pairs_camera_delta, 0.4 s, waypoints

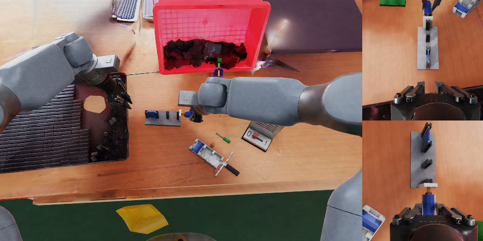R 37 -23 950, -19 16 97, 6 -98 17, 26. L -188 -57 907, 33 42 84, -5 90 -43, 22. Camera 901, 1 -43 -90

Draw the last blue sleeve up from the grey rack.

R: position x=-12 y=-1 z=+0 rotation rx=+0.1 ry=+0.1 rz=-0.4 grip=-26 | L: position x=+0 y=+0 z=+0 grip=+1
